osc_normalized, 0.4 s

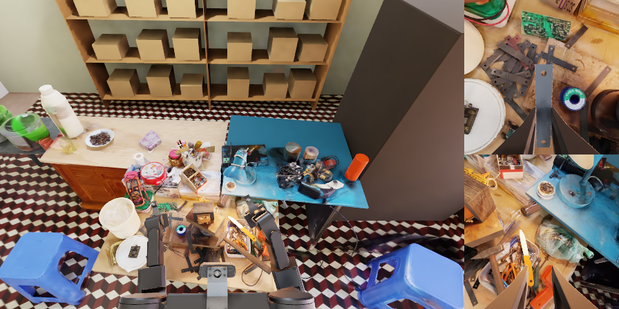R 450 -135 358, 67 24 -70, 50 -84 19, 25. L 485 322 180, 45 6 -89, 26 -96 7, 16. Camera -96 -25 1340, 68 -2 -73, -1 -100 2

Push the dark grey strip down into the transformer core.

[0.105, 0.327, 0.123, -0.126, 0.194, 0.421, 0.48, -0.034, -0.189, 0.367, 0.356, -0.360, -0.582, 1.00]
